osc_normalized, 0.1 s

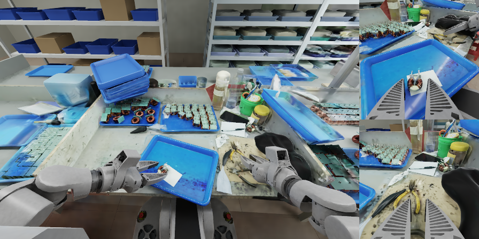R 271 -270 28, 80 9 -59, 10 -99 -1, 34. L 200 112 39, 49 -61 -62, -78 -63 1, 57. Base. Camera -109 27 580, 75 1 -66, 1 -100 0

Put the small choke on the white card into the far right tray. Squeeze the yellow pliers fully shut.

[0.002, 0.004, -0.012, 0.000, 0.000, 0.000, 0.40, 0.004, -0.004, -0.013, -0.002, 0.002, 0.003, 0.03, 0.000, 0.000, 0.000]
